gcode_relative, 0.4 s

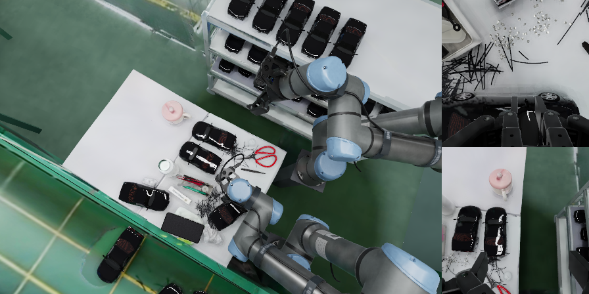R 379 -272 417, 48 0 -88, -2 -100 0, 88. L 301 31 79, 0 0 -100, -53 -85 0, 21. Camera 352 75 1212, 7 -18 -98, -92 -40 0

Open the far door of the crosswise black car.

T2 G91 G1 X1.5 Y-1.1 Z-20.1 A0.0 B0.0 C0.0 S21.6
